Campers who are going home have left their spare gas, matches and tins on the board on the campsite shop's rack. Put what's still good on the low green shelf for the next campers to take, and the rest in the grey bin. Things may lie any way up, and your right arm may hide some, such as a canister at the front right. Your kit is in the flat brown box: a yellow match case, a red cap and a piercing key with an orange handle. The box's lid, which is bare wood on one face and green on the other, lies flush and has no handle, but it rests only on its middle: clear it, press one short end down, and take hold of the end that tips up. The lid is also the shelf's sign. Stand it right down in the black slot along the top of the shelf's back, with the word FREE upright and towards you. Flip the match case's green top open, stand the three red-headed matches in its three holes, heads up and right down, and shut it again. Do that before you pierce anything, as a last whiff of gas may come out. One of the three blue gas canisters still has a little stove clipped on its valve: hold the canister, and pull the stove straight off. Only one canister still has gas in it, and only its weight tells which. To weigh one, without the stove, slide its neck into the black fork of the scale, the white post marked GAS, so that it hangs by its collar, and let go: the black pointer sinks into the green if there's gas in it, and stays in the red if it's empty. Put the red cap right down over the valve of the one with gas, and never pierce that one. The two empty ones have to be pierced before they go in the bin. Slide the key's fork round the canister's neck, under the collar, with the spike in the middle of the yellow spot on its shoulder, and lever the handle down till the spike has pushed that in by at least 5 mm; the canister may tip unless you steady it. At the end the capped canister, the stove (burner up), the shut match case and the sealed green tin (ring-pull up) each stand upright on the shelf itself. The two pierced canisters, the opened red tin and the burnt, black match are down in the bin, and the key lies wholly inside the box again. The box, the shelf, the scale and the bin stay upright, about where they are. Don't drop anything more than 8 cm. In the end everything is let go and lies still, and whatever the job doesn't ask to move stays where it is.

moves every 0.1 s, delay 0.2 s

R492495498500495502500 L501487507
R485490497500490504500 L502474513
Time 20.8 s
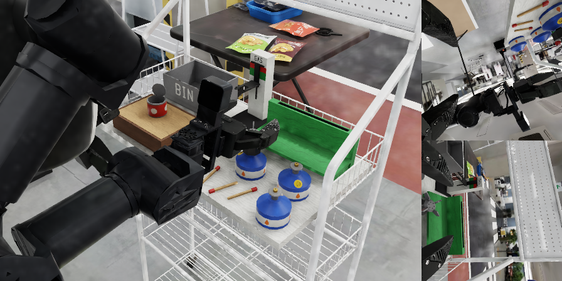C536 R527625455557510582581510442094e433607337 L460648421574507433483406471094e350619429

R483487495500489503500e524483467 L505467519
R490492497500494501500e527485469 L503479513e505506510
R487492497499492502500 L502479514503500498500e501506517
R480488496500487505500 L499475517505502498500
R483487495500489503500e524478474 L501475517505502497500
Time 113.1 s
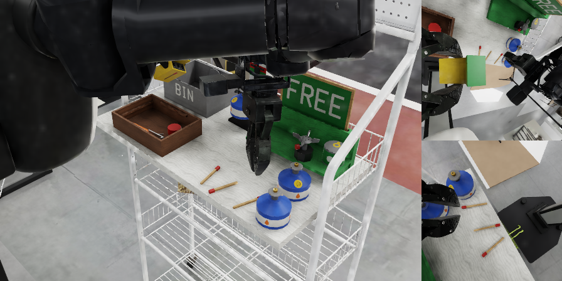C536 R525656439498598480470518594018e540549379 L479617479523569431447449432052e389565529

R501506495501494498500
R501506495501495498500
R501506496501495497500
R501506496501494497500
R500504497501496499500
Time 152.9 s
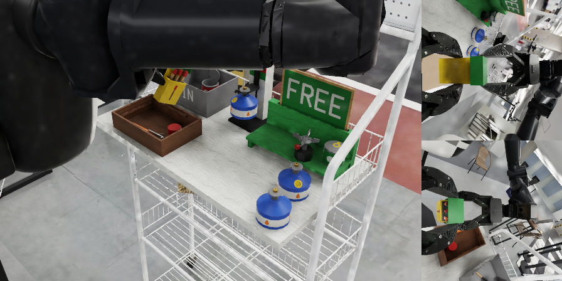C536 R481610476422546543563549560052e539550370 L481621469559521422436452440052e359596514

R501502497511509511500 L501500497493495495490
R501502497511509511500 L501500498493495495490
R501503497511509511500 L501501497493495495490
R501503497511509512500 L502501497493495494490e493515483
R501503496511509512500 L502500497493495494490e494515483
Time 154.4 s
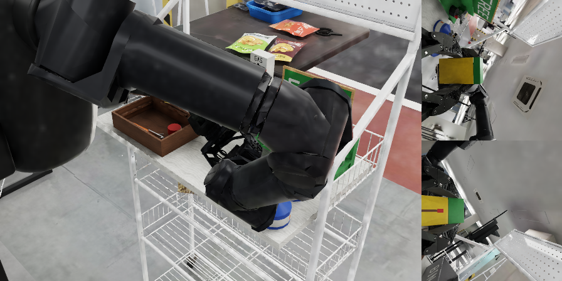C536 R483611474454460579562549561052e531585365 L484618466576472442437452440052e351613493

R501500500500500500510
hold
hold
hold
hold
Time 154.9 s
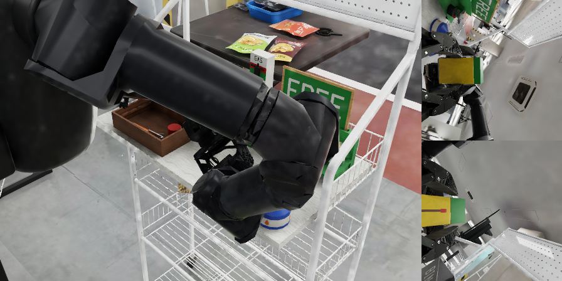C536 R483612473458456579562549561064e529589366 L484618466577470444437451440052e351614491

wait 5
R506506489
R512513479499501500500
R514517481493504498493
R510514487490504497493
R508509494488505496486 L507511508508498502490
R507507500486506496488 L513523516515497504490
R503502501492504498492 L510517514511498503490
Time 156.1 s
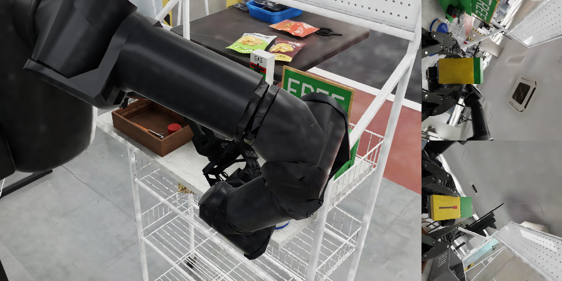C536 R488618466460466585567552552059e529585359 L485619466578471444438452438052e351614491

R502501501492504497484 L510517513511498503490
R504506502487506496486 L514525515515497504490
R504502500491504497490 L511518513511497503490
R502501501491503497500 L510517512511498503490
R505505502487506496500 L513524515515497504490
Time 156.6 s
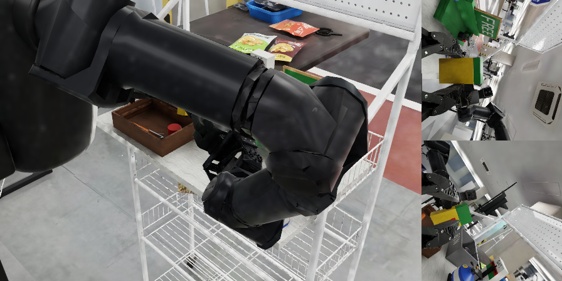C536 R492621467467487594576556534039e530575350 L490630474582490444444464425052e355613495

R503500501492504498500 L511517513511497503490
R501501502491504498500 L514516506510498503490
R505506502485507495500 L521523505514498504490
R505502502486506495500 L527520497513498504490
R504500503488505496500 L528514488510498503490e521510493
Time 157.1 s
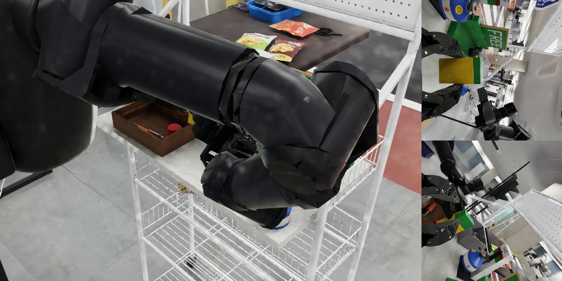C536 R495625467477510597582556514037e528567342 L497640480585507448450478416052e359613497

R502500502491504497500 L520508487506499501490e515509492
R502500502490505496500 L515504490503499500490
R505505502486506495500 L514506491503500501490
R504502503486506495500 L509503493
R505502504485507495500 L504500498
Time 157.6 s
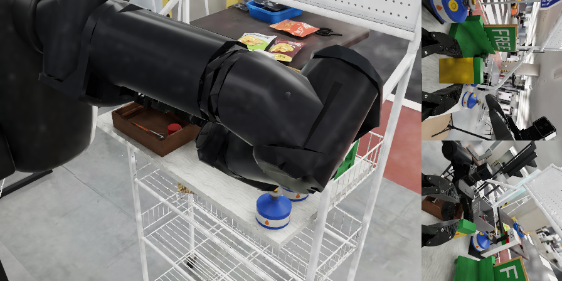C536 R498629468489535593587549492037e525562337 L507647476586518452453488412052e366616496

R504503503485506495500
R503502504486505494500
R504503504486506494500
R502502504488505496500
R501501503492503497500
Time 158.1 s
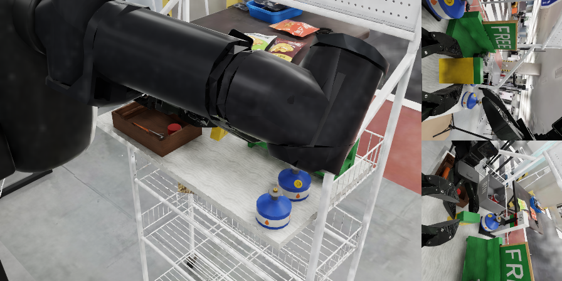C536 R503633468507561579588533467037e529561342 L509647474586518452453488412052e368617496

R502502502491503496500
R503504502489504496500
R503501504493503497500
R503501502495502498500
R503502501495502498500
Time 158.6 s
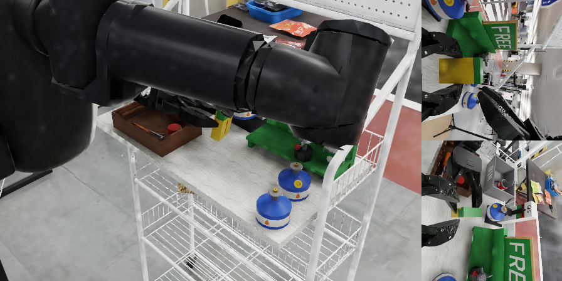C536 R504634469517574565587520455037e534561354 L509647475586518452453489412052e368617496

R501500502497501499500
hold
hold
hold
hold
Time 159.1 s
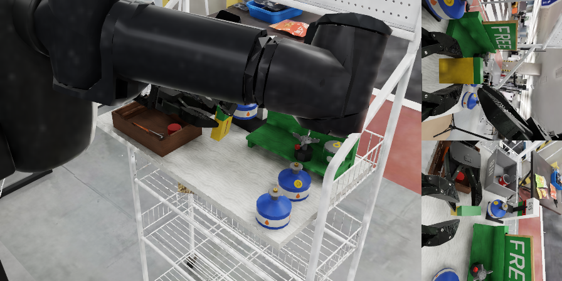C536 R505635469520577560586516452037e536561359 L509647475586518452453489412052e368617496

R502507505
R504513510500500499500
R503515509
R501511506
R502509505
R502508505
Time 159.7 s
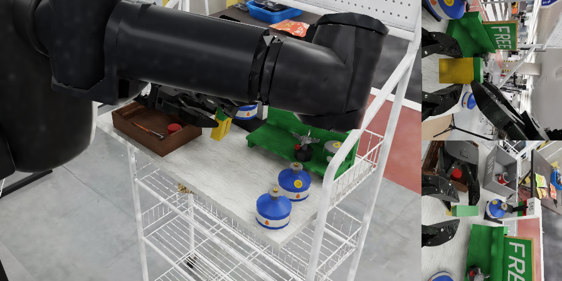C536 R506638473521577560586515452037e537563363 L509647475586518452453489412052e368617496

R501508503
R500507503
R500507504
R501506503
R501505502
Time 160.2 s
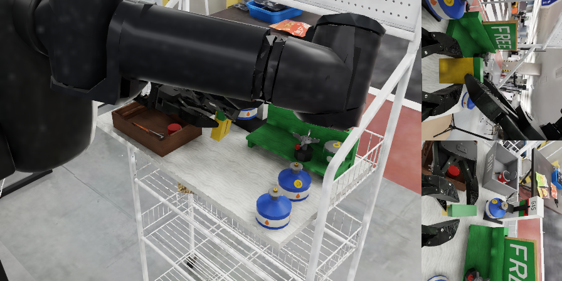C536 R507642475521577560586515452037e538564366 L509647475586518452453489412052e368617496

R500504501499500500491
R499503500499500500491
R499502499500500500466
R499501499500500500470
R499501499500500500478
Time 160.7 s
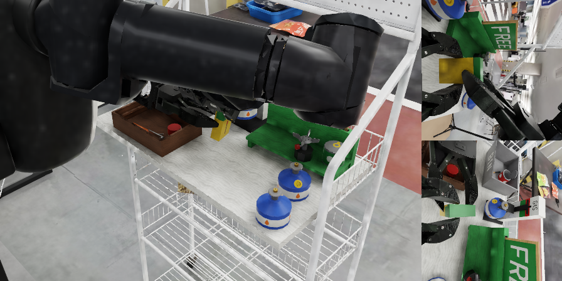C536 R508643476521577560586514452027e538565368 L509647475586518452453489412052e368617496

R499501499500500500478
R499501499500500500478
hold
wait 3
L500500500500500500514
L500500500500500500510
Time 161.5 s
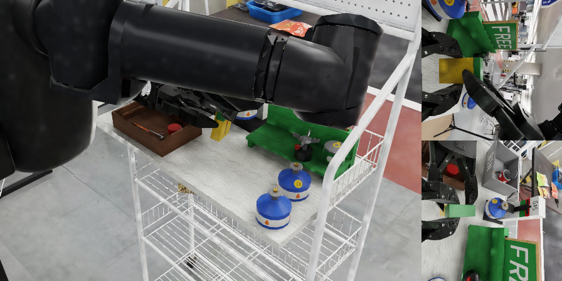C536 R508643476521577560586514452024e538565368 L509647474586519452453489412052e368617496

L500500500500500500508
R501499501
R501499501
R501499501
R501499501
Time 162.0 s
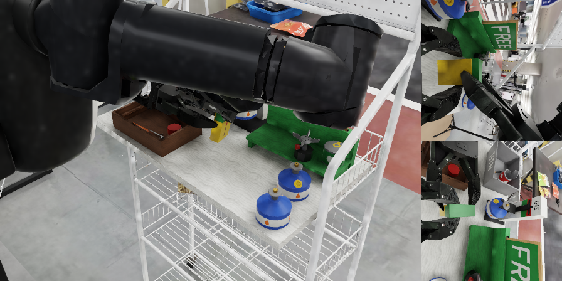C536 R507644476521577560586514452024e538565368 L509647475586519452453489412061e368616496

L488498507
L476495514
R515498507500504497490 L478498513
R528496514500508494490 L487500506
R532495518501509492490 L491499503
R532497517501508492490 L487503506502502506490
R533500516501509492490 L483506507503505510490
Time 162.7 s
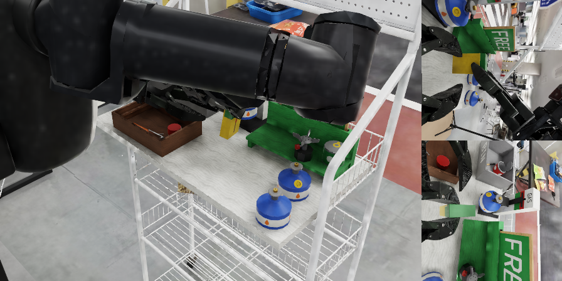C536 R514643479529576558583509446024e538566371 L502645479586518452453489412061e362613498

R528500514501508493490 L486502508504506509492
R521507511500506495490 L485504509504507511486
R519514509500505496490 L481505509504508514488
R512516504500503498490 L480505512505508515473
R505516500 L480504511506509514478
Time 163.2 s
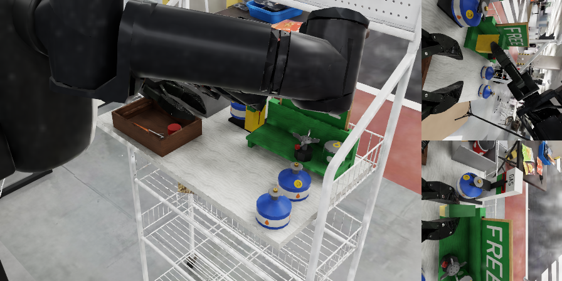C536 R528643487545570555576501435024e538568380 L493648482575536445447484417046e360607505

R501509500 L480505511506509515485
R500504500 L480506512506509515494
L480505513505509515500e516487513
L479507513505508515500e518488512
L481506512505508514500
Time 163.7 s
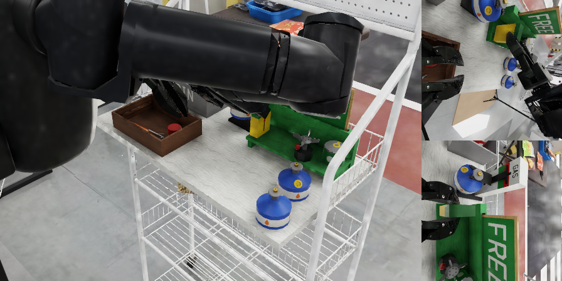C536 R530648487547570554575500434024e538570382 L482651487552559438439474425023e366598515

L480507512505509515500
L480507513506509515500
L480507512506508515500
L481506512505508515500
L483505510504507513500
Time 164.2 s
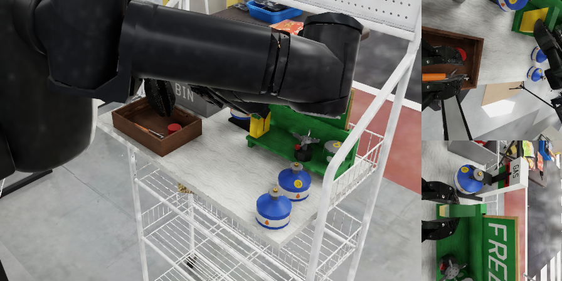C536 R530648487547570554575500434024e538570382 L471654492523575437436463432023e376590521

L487505509504505510500
L489505507503504508500
L491504506503503507500
L492503506502502506500
L493503505502503505500
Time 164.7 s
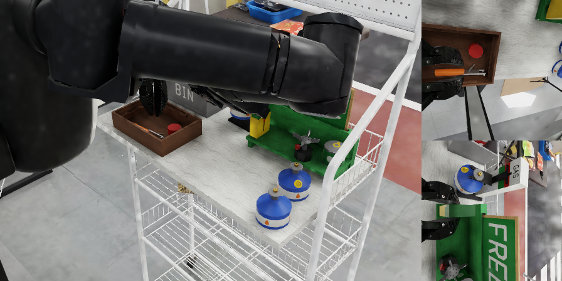C536 R530648487547570554575500434024e538570382 L463656496501580441437454437023e384584524

L493503505502502504500
L494502503502502504500
L493502504502502505500
L496502503501502503500
L498502503
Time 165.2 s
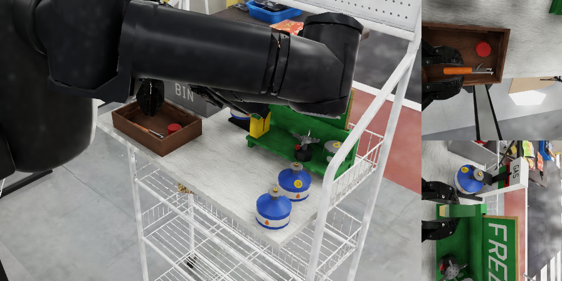C536 R530648487547570554575500434024e538570382 L460657498492582443438451438023e387582524

L499501501
hold
hold
R500502500 L497511494
R500503501 L495521487
R500503500499500499514 L494523484
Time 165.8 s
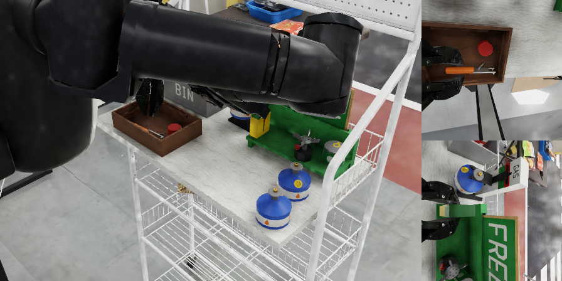C536 R530648488547570554575500434024e538570382 L459658498490582444438451439023e388582524

R500501500500500499510 L496518486
R493490492500500500508 L497511491
R486481483 L498506494
R484477484500498500500 L499503497
R485479486500495500500 L499502498
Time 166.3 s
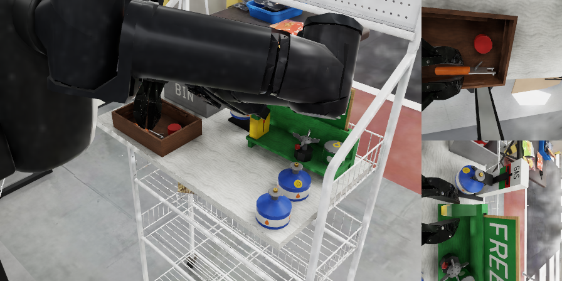C536 R529647486548570553575499434032e538570381 L458666493490582444438451439023e388586522

R490482489500490500500 L500502499500500500477
R493485492500487500500 L500502499500500500477
R497489503500486500491 L499501499500500500483
R497492513500485500491 L499501499500500500483
R500495524500487499493 L501499504500502500483
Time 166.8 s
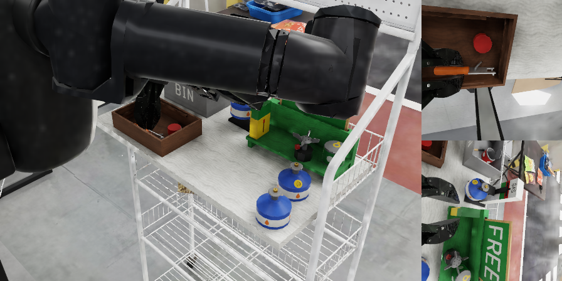C536 R523638481538570561585500447032e539563372 L458666492490582444438451439018e388586522

R501497532500490499500 L502497510500504500490
R499498528500492500500 L502497512500503500490
R500498527500493500500 L503498511500503500490
R500499532500492499500 L503501511500503500490
R500498525500494499500 L503500509
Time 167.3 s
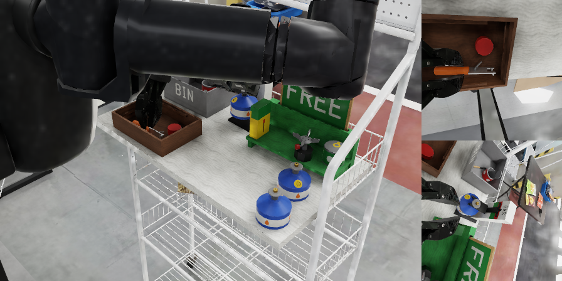C536 R520636494524570568594500466025e539560377 L458666495487582444436450442018e389585523

R503499516500497499500 L502500505501501500490
R501500514500497500500 L501501502
R500500509 L501501501500501500514
R502499502 L500501502500500500508e503495502
R501499500 L500501502500500500505e502495502
